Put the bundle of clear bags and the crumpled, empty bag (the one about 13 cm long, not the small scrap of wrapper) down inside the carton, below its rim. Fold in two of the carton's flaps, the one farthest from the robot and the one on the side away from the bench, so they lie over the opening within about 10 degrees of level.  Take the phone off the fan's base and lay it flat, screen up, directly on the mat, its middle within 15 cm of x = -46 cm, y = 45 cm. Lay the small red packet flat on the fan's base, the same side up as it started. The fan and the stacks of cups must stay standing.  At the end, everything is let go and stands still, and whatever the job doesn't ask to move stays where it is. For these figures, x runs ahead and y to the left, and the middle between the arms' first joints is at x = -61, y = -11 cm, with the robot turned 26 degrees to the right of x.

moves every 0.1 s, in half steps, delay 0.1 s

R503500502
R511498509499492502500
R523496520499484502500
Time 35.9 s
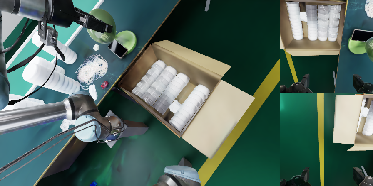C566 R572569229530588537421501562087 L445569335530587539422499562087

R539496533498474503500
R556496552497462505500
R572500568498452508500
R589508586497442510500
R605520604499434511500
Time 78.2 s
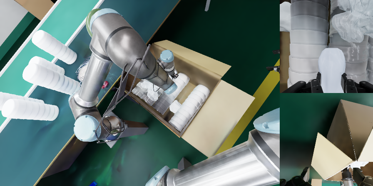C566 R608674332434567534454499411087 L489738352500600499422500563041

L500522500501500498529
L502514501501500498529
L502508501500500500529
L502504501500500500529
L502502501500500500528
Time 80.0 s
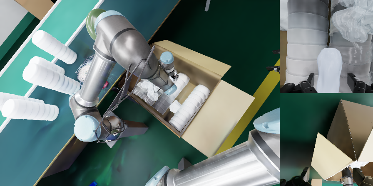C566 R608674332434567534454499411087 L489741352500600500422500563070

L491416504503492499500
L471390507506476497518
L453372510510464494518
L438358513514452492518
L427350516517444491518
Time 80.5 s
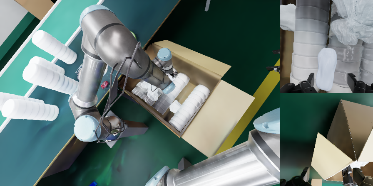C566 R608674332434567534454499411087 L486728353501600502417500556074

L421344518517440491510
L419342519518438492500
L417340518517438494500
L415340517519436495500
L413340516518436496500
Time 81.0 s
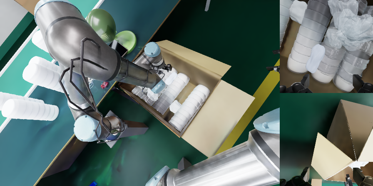C566 R608674332434567534454499411087 L475705355503599512404500529088

L413342516520436497500
L417350513519440499500
L420358512518444501500
L430378511515450502500
L438394509513458501500
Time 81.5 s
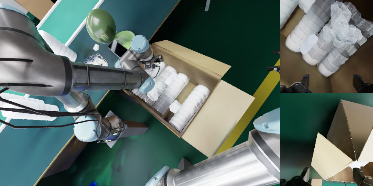C566 R608674332434567534454499411087 L463681358499598522400500497088

L456426505509470500500
L470452504504480500500
L483474502503490499500
L492488502
L495494502
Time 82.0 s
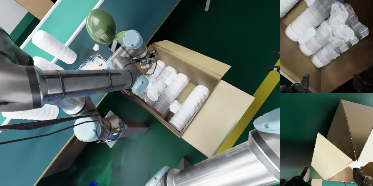C566 R608674332434567534454499411087 L457671358495597525402500482088

L497498501
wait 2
L487500507503494504500
L455494523510480510500
L409484543522460519500
L361468564537440528500
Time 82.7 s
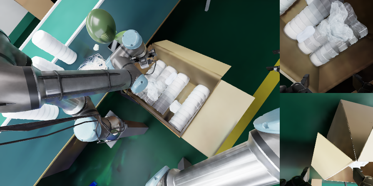C566 R608674332434567534454499411087 L454670359493596527402499479088

L323448580550426533500
L302428584562420537500
L303414582567422535500
L324412569565432532500
L365424553554448523500
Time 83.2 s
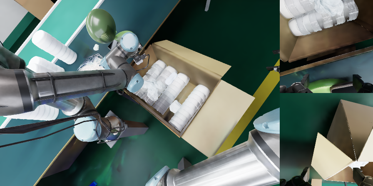C566 R608674332434567534454499411087 L429662371465583542417494444088

L411446533537468516500
L448466519523482508500
L474482510511490504500
L488492505506496501500
L496498503
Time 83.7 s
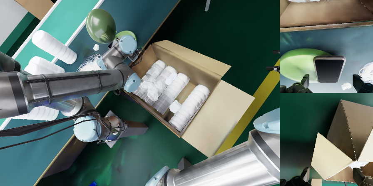C566 R608674332434567534454499411087 L415654376450571550429500429088

hold
hold
hold
hold
L496510507
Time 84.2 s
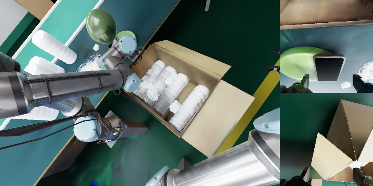C566 R608674332434567534454499411087 L415654376450570550430501429088

L490518513497502501500
L485526519
L483526518
L481528522500502500500
L481530522
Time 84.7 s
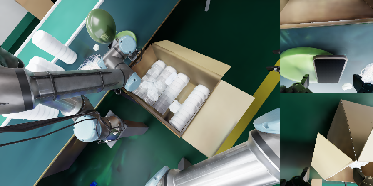C566 R608674332434567534454499411087 L413656378450571550429500430088

L477532524
L479530521500502500500
L477530521
L477532521
L476532523
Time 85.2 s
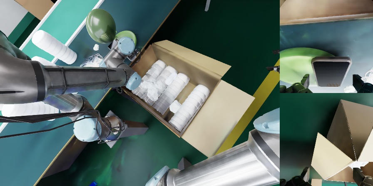C566 R608674332434567534454499411087 L411660381451571551428501430088

L479530521
L481526517
L485522515
L489516512
L492512510
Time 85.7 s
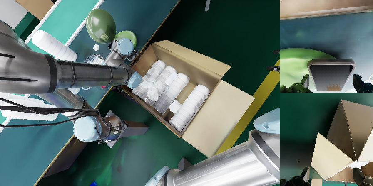C566 R608674332434567534454499411087 L407665384451571551428500430088

L496508507
L497504505
L498500503500500500495
L499498502500500500495
L499496502500500500492
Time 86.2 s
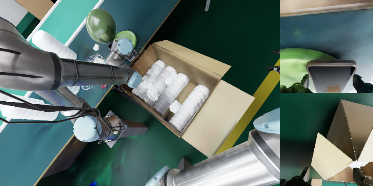C566 R608674332434567534454499411087 L406666385451571551428500430088

hold
L502496501500500500460
L502496501500500500460
L508484493500500500460
L515472485500500500460
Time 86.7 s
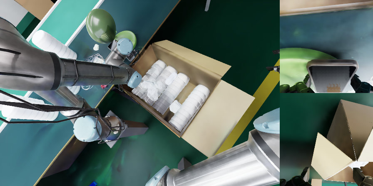C566 R608674332434567534454499411087 L406666385451571551428500430081

L514454462498488499460
L512440442497476498490
L501428420496462495490
L492420404496450495490
L483412390497442494490
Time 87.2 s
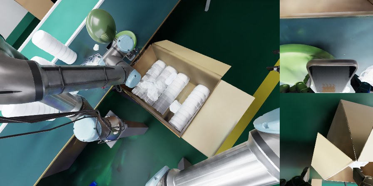C566 R608674332434567534454499411087 L408659379447572546434500425081

L478408383497438494490
L475404376498434495490
L473402373498434495490
L470398369497434496490
L468396368497432496490
